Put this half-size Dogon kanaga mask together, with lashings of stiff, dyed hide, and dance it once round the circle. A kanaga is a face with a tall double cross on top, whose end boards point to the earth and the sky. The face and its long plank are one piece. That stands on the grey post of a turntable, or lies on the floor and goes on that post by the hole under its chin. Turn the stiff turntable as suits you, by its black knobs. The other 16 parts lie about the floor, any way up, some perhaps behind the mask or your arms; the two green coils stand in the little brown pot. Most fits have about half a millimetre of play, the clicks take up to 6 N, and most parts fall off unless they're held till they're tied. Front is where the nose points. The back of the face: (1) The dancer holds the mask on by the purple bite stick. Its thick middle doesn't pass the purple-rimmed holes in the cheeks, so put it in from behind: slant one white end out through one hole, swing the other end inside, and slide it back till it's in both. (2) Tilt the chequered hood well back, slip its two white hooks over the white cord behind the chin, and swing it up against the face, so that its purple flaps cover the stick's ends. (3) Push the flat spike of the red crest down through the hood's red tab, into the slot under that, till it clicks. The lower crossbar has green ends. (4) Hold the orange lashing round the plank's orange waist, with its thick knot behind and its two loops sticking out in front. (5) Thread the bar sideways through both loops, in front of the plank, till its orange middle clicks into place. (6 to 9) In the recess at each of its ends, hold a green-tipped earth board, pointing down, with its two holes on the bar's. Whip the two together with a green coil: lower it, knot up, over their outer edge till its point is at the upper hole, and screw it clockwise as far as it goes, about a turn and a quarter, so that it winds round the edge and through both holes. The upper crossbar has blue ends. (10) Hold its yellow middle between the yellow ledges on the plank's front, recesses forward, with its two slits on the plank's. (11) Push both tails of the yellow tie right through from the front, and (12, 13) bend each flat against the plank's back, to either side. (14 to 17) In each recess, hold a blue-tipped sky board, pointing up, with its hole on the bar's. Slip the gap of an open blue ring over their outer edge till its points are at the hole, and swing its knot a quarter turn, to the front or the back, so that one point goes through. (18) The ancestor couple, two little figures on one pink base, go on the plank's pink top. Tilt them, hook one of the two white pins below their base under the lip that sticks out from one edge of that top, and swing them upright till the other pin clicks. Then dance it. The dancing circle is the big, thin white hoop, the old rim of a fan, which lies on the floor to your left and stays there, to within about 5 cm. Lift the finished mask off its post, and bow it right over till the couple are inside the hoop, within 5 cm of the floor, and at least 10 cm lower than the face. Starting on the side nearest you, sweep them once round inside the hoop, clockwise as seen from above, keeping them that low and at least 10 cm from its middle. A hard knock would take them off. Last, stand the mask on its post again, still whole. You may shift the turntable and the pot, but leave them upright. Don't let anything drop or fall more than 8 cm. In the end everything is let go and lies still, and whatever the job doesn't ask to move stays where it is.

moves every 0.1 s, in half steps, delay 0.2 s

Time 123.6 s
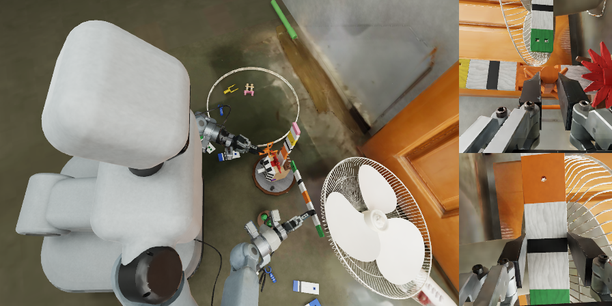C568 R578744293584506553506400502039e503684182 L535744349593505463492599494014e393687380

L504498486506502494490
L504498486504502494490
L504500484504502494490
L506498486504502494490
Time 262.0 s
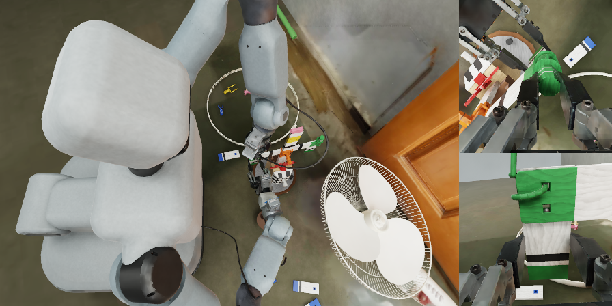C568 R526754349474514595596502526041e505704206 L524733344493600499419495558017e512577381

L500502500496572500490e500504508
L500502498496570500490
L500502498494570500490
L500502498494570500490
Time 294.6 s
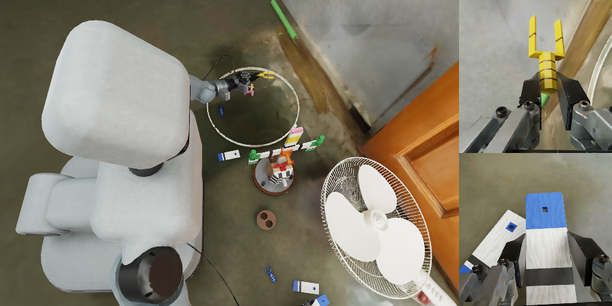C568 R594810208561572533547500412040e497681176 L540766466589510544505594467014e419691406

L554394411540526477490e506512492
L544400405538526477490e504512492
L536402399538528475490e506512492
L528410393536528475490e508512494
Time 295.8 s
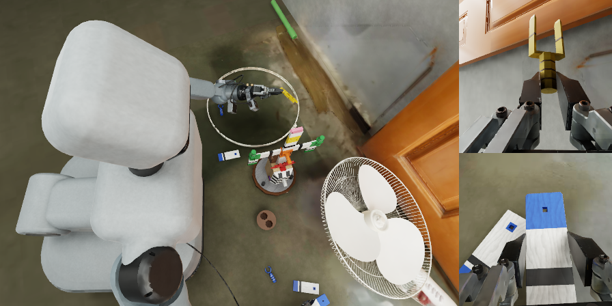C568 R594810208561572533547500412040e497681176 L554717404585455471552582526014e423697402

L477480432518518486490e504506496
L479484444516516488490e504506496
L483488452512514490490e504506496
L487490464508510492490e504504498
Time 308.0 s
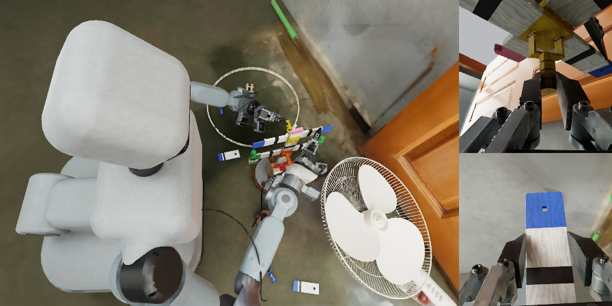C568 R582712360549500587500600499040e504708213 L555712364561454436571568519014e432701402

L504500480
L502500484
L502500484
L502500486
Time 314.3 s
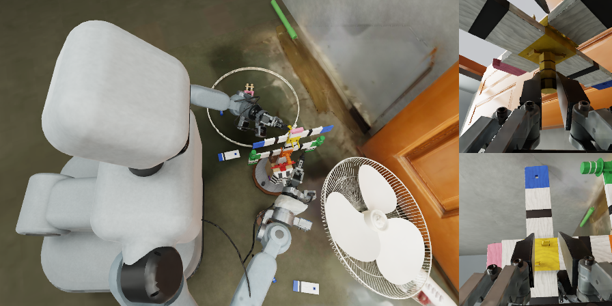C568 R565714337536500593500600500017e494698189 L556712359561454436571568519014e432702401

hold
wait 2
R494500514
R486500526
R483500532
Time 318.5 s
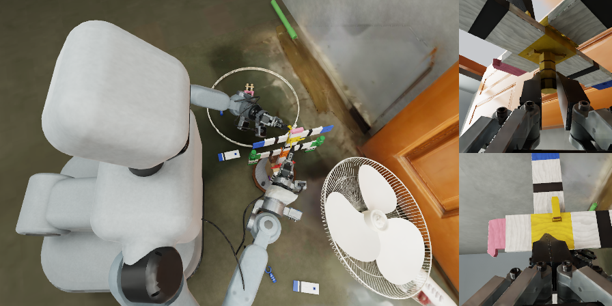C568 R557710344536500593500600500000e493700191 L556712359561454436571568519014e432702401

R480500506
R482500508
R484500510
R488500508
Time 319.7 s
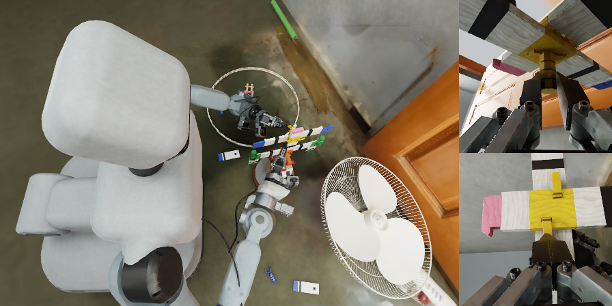C568 R552710348536500593500600500000e492702193 L556712359561454436571568519014e432702401

R496502502 L498502496
R496502502 L498502496
R496502502 L500502496
R496502502 L498502496
R496502502 L498502496500502500516
R496502502 L500502496500502500516
R496502502 L500500496500500500513
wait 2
L500502504
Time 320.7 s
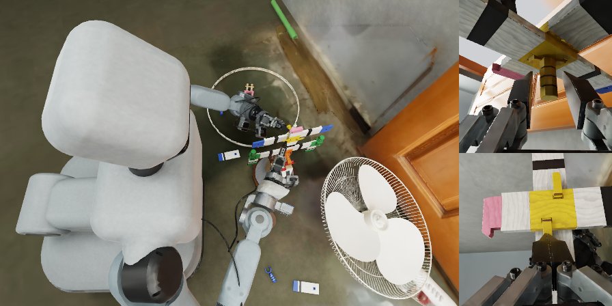C568 R551710348536500593500600500000e492703193 L556712358561453435572567518028e432703401

L500502504
R496502482 L488508514
R491502466 L476516524
R513498464 L466514527
R530494473 L464504523
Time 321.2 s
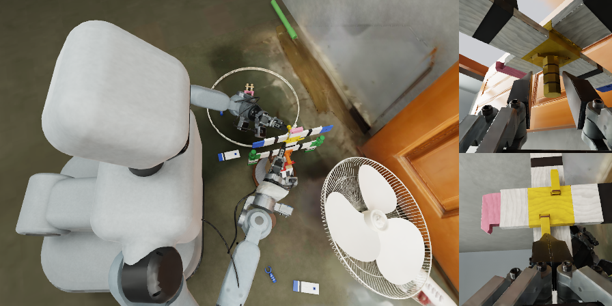C568 R550711346535500594500600500000e491702192 L554712359560453435572567518029e432702401

R538494477 L468498517
R534498479 L474494512
R528498483 L480496510
R524496486 L482496508
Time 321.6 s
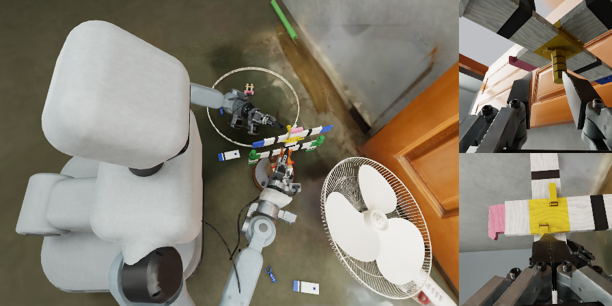C568 R553711341535500594499600500000e491699188 L548713363561454436571568519029e427699402

R522498488 L484496508
R522498488 L486496508
R522496486 L486498506
R524496486 L486498506e494484512
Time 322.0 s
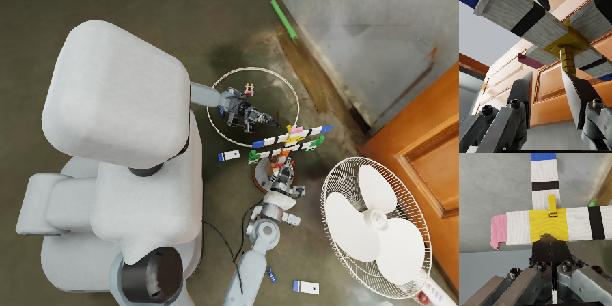C568 R556711339535500594499600500000e491698187 L544712364561454436571568519029e425697403

R518496490 L492498506e498486512
R512496494 L496500502
R508496496
R508496496
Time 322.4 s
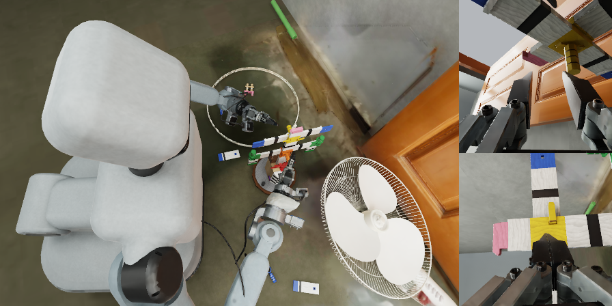C568 R558711338535500594499600500000e492697187 L543712365561454436571567519029e424695404

R508496496
R508496498
R506498498
hold
hold
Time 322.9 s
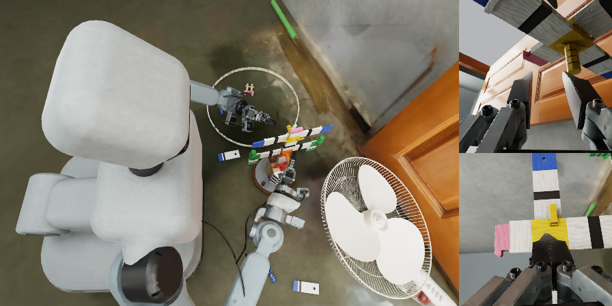C568 R559711338535500594500600500000e492697187 L542712365561454436571567519029e424695404

hold
L506506498498502504500e506498506
L522526492498508516500e520492520
L544554485499512532500e539486535
L554580483501516546500e555476549
L546610481505520556500e567464559
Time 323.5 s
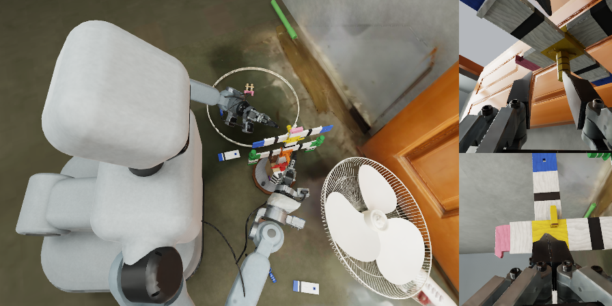C568 R559711338535500594500600500000e492697187 L545716364562458434566574515029e427693407

L532634491513520564500e573452563
L510654512521520570500e571440561
L483658540525516572500e567432557
L459650569529512569500e557428549
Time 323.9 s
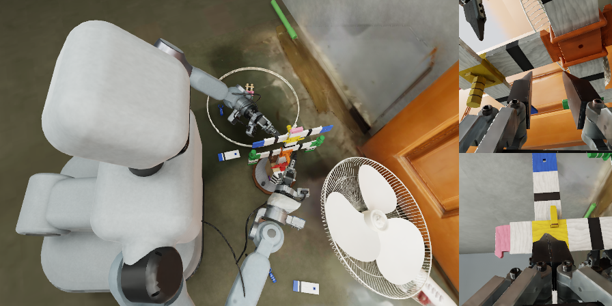C568 R559711337535500594500600500000e492697187 L553739361564490424530594513029e439685419

L440632587531510563500e547428541
L436602597529506551500e535436531
L444570587523502538500e522448522
L465538557514500522500e512468512
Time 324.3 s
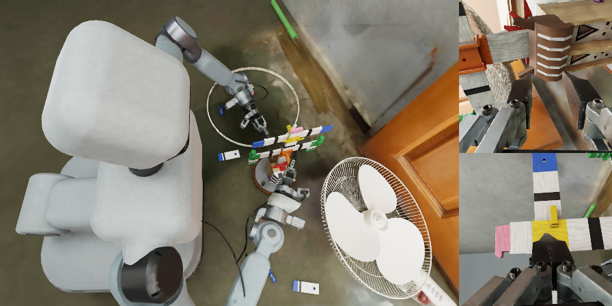C568 R559711337535500594500600500000e492697187 L544768376552535422485594532029e450671428

L486514522506500508500e504488504
L500502504
hold
hold
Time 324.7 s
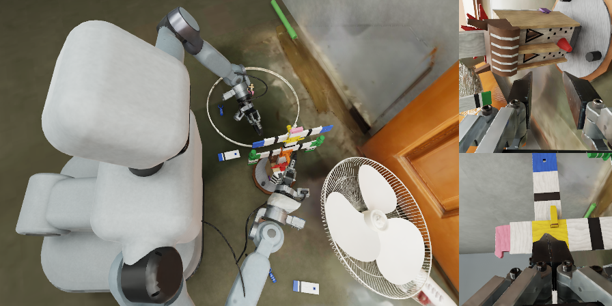C568 R559711337535500594500600500000e492697187 L537775385546548425472587540029e453665431

hold
L502502498e502502500
L502510488500500504500e506506498
L502520474500502506500e510510498
L501528456500502506500e516516496
L499536442500502508500e520520494
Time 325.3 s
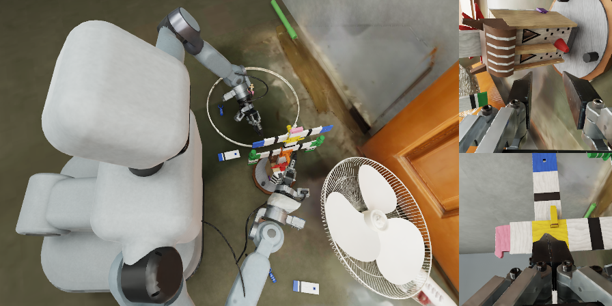C568 R559711337535500594500600500000e492697187 L538777384545550426470587540029e454666431

L497540428500506512500e528524491
L495544418500508514500e536524489
L494544410500510514500e544524489
L486548406504512516500e550524487
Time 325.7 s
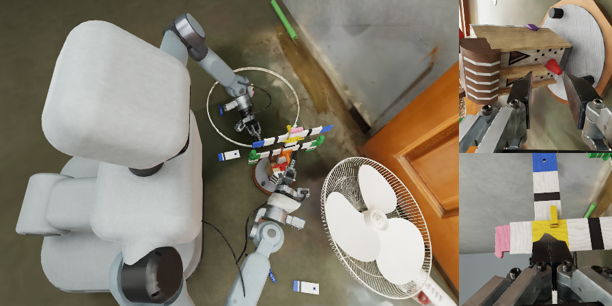C568 R559711337535500594500600500000e492697187 L537785373539554425464584542029e459670429

L482548406506514516500e556520487
L476544408508518518500e564516485
L468544417512522520500e570510483
L465538429516522518500e574502483
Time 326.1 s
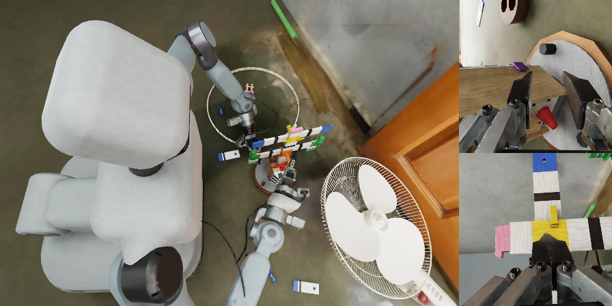C568 R559711337535500594500600500000e492697187 L534796354525561425458577548029e469674427

L459536447518524518500e576494483
L451534467522526520500e578488481
L454530491526526518500e578478481
L454524515530526515500e576470481
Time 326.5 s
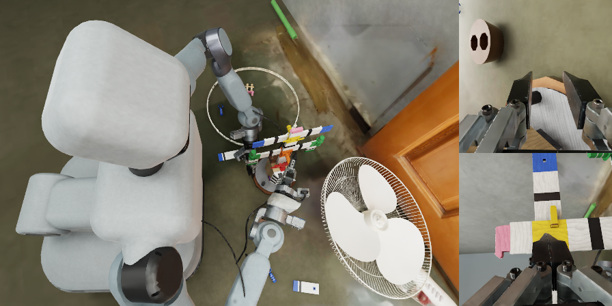C568 R559711337535500594500600500000e492697187 L525805342504573432456563564029e484674423

L457520541532526515500e574464481
L463512561534524513500e570458479
L469506579534522511500e564454481
L474498588534520511500e556454481
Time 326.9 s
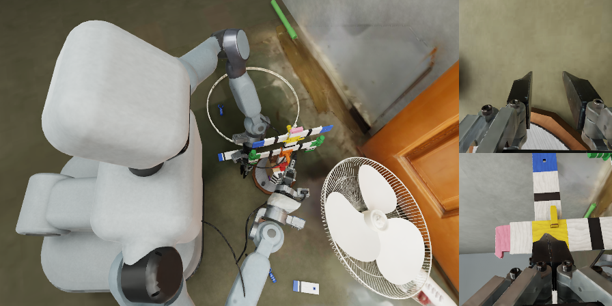C568 R559711337535500594500600500000e492697187 L516811347483586451463541584029e499669419

L482492594534516509500e548454483
L490486592530514507500e540456483
L492484586528512507500e532462485
L495484574522508506500e526468488
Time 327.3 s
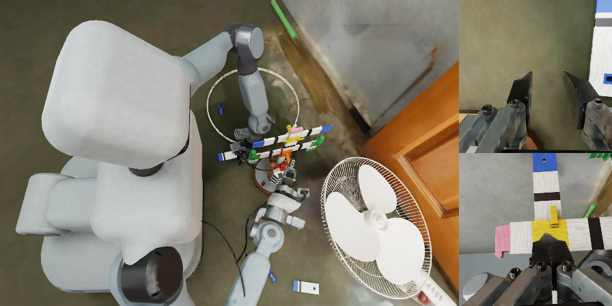C568 R559711337535500594500600500000e492697187 L511811365471593476472515595029e510660415

L499484552516506504500e518474492
L499490534510504502500e510484496
L500496508e504494498
hold
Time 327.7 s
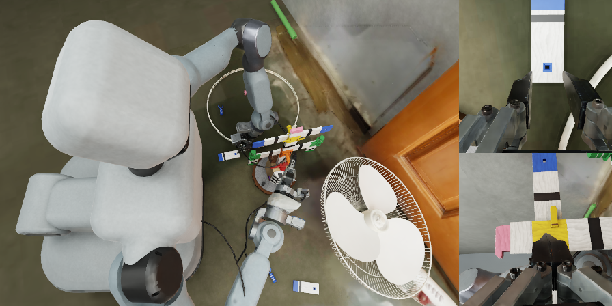C568 R559711337535500594500600500000e492697187 L510808379467594492477500597029e515654413

hold
hold
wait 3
R500500500502498500540 L500506498500500500529
R500500500502498500540 L498512498500500500529
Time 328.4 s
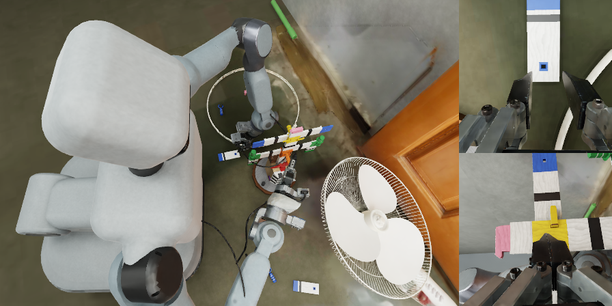C568 R559711337535500594500600500000e492697187 L510808380466594493477499597029e515653413

R500502502500500500540 L496516500500500500519
R498500502500500500531 L494516502
R496500502500500500518 L496516502
R496500502500500500509 L496516502
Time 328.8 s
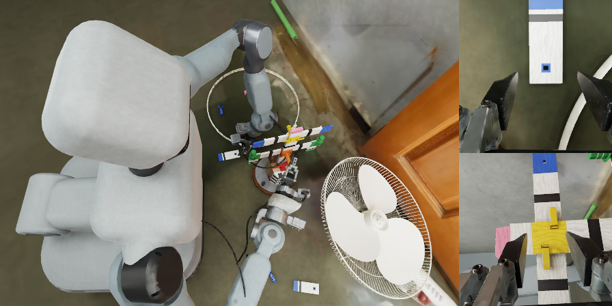C568 R560711337535499594500600501044e492697187 L509810379467594492477500597057e516655412

R496500502 L498516502
R496500502 L498516500
R494500502 L498512502
R496500502 L496512502
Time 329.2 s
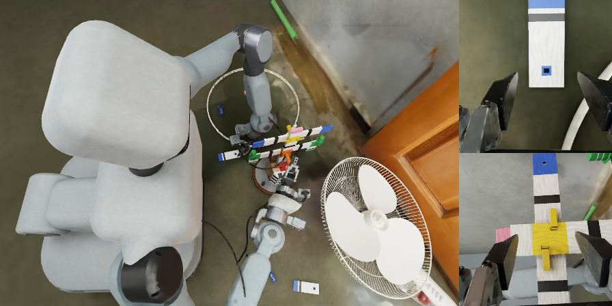C568 R560711337536499593500600501057e492697187 L509812379467594492477500597057e516657411

L498514502
L496516500
L498516502
L496518502e510510488
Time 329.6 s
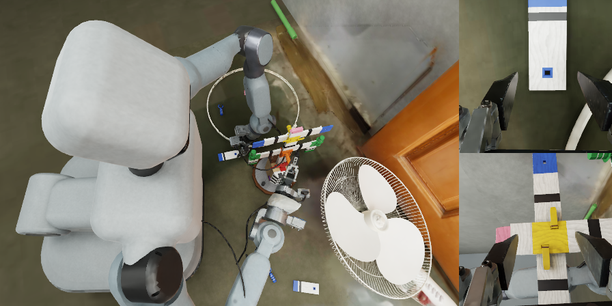C568 R560711337535499594500600501057e492697187 L508815379467594492477500597057e517659410

L498518502e510510486
L494514504
L496514506
L496516504
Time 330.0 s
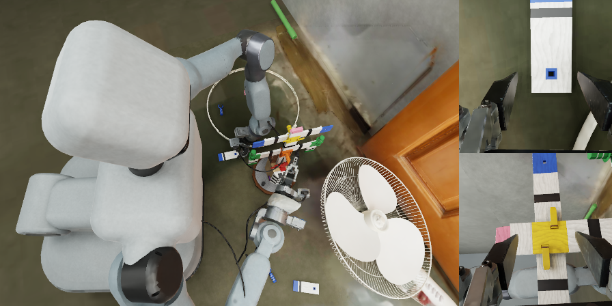C568 R559711337535499594500600501057e492697187 L508818378467594492478500597057e518661408

L498516504
L498512502
L500508502
L498506502
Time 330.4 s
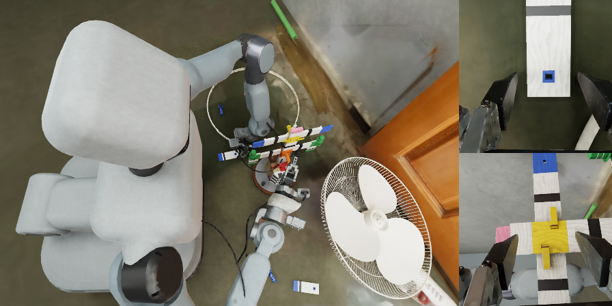C568 R559711337535499594500600501057e492697187 L507820379467594493478500597057e518663407

L498504502
hold
hold
hold
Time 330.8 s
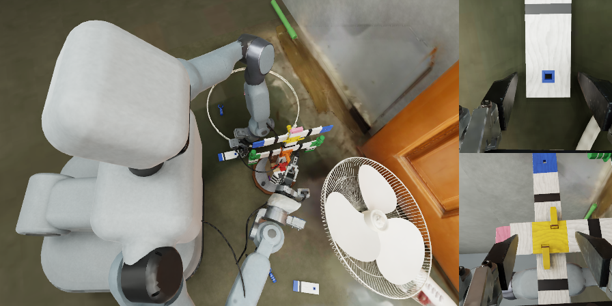C568 R559711337535499594500600501057e492697187 L507821379467594493477500597057e518664406

L500500500500500500460
L500500500500500500460
L500500500500500500460
L500500500500500500460
L500500500500500500460
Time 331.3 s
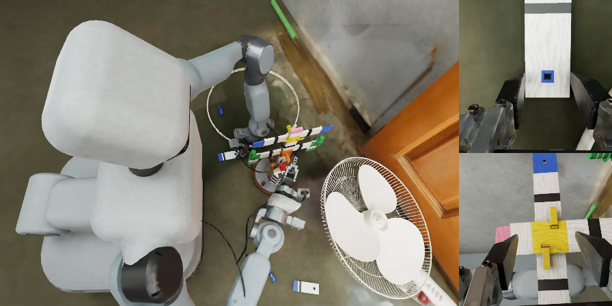C568 R559711337535499594500600501057e492697187 L507821379467594493477500597041e518664406

L500500500500500500460
L500484500
L500468500
L508438502
L514416502
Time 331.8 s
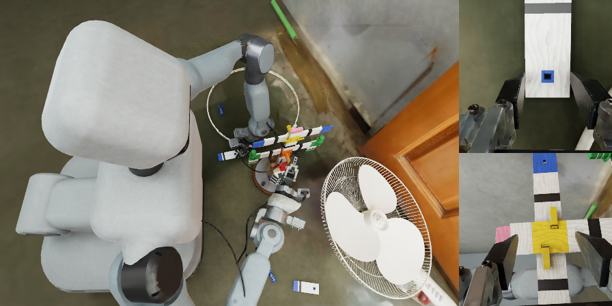C568 R559711337535499594500600501057e492697187 L507819379467594493477500597041e518662407

L512442498
L504480494
L494498498
L496500500
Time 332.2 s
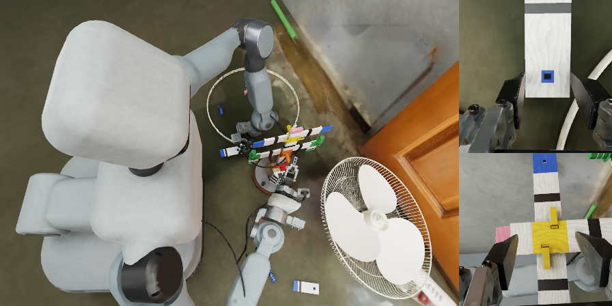C568 R559711337535499594500600501057e492697187 L510808379467594493477500597041e516653412

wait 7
L506498502502498498490e500496502
L526492508504492496490e498490504
L556484511504484492490e498482506
L588474520506474486490e498472508
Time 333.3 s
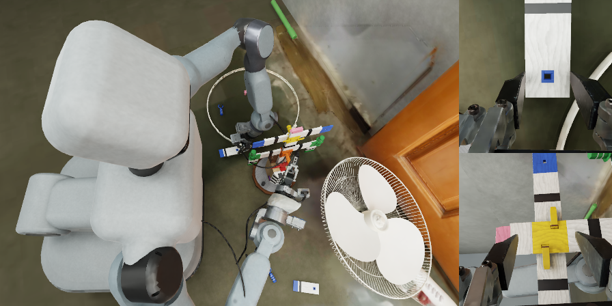C568 R559711337535499594500600501057e492697187 L510808379467594493476499597041e516652412

L613464530510466484490e496464510
L627454538512462482490e494460510
L641440539510456480490e490454512
L649424541508450478490e488448514
